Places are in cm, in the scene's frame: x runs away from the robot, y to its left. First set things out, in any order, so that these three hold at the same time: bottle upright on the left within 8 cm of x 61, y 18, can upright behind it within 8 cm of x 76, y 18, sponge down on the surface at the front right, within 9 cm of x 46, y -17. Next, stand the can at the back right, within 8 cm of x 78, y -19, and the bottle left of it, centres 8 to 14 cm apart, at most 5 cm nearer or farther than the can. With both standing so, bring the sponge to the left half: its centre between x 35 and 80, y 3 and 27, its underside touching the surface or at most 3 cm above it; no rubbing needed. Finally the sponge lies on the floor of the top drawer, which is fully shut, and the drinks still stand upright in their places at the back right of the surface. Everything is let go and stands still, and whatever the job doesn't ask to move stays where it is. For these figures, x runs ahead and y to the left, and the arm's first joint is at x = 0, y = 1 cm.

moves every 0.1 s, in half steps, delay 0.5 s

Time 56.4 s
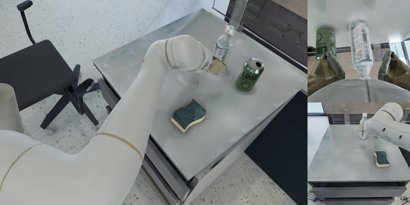C555 R548636391555562557563515423098e451583278

R458498449512512518496
R455502446513512519500
R459500447511512515500
R458500449510512517500
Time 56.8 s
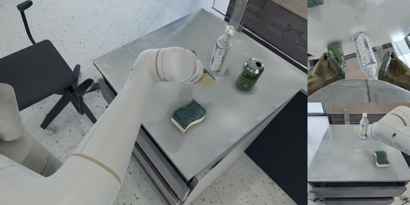C555 R538638381551565557552530420098e443582270

R453502445512514521500
R459502447510512517500
R460502445510512517500
R454504443512514518500
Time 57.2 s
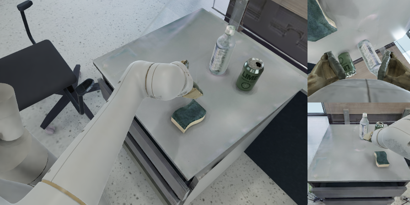C555 R529639370546567558540543419094e434583262

R460500445510514517500
R459500447512512518500
R456504445513514519500e439514469
R460502445510512517500e439514472
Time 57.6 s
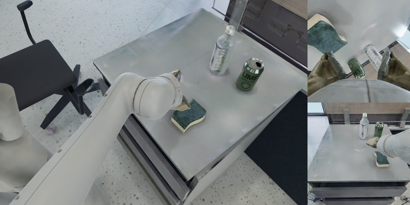C555 R520641361541569559526554420094e424584254

R460506445510512517495
R457510443512514518495
R462510446510514517500
R463516448512514518500
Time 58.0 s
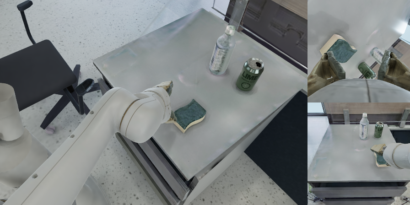C555 R511642351537570562510563423094e414587247

R465526446512514521500
R469526447510512517500
R473532452510512517500
R476542451512514518500
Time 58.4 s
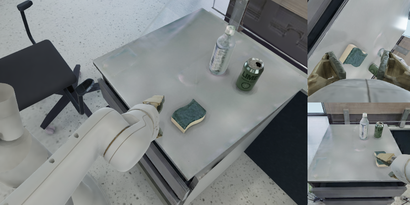C555 R502645341532570564495569427090e404590242

R479542456512512518500
R484544460512512518500
R486552461511512520500
R488550465510512517500
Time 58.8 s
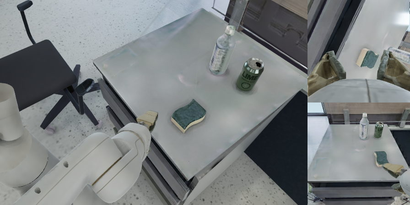C555 R495650331528569566478572434090e396595236

R492554470512512518500
R496560471512512521500
R497556473511512520500
R509558487508508513495
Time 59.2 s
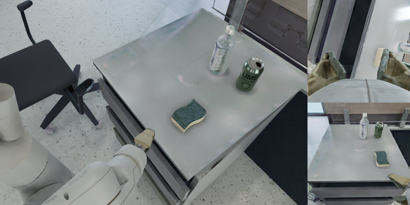C555 R491659322525568569462573443090e391599232

R518564498505506506495
R518562505503504507500
R524558514
R534556524e577502498
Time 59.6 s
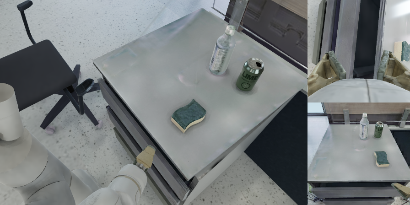C555 R489671316521565573447570452090e392602228

R534554529e580502500
R534552531
R534552531
R524540524
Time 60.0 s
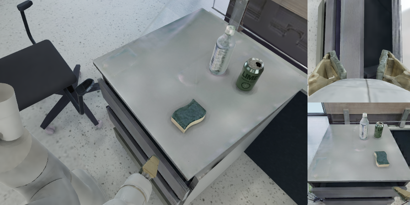C555 R493683315521564574441569457085e399603226

R519534521
R520530517
R516526516
R512520514
